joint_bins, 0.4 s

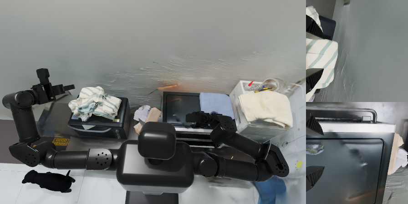R joints 57 -83 -78 -164 -29 63 59, 308 -239 435, 35 25 -90, 93 -1 36, 55. L joints -106 93 -63 -81 120 85 20, 433 556 569, 70 -13 -70, 9 -96 27, 54. Camera -170 19 1421, 52 1 -85, 4 -100 2

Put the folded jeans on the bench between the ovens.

144 176 116 147 175 67 176 137 128 128 128 128 128 128 128 147
